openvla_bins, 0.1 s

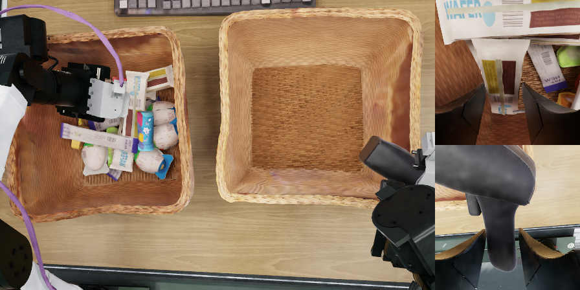R 245 103 592, 13 -37 92, 99 9 -11, 40. L -230 -102 844, 52 -1 85, -14 98 10, 44. Camera 855, -11 -3 -99

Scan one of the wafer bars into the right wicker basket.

128 128 128 128 128 128 0 127 128 121 128 128 127 125
